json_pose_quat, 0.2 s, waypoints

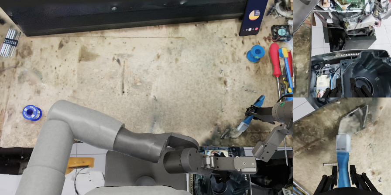R 292 -352 63, 13 14 -98, 38 91 18, 24. L 121 -267 50, -13 -69 -71, -99 5 14, 16. Camera 163 -5 866, 23 0 -97, -1 -100 0
{"right": {"position": [0.292, -0.352, 0.063], "rotation": [0.051, 0.201, 0.975, 0.081], "gripper": 0.024}, "left": {"position": [0.121, -0.267, 0.050], "rotation": [0.315, 0.656, -0.652, 0.213], "gripper": 0.016}}

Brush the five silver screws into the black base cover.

{"right": {"position": [0.273, -0.352, 0.063], "rotation": [0.046, 0.202, 0.975, 0.085], "gripper": 0.000}, "left": {"gripper": 0.000}}
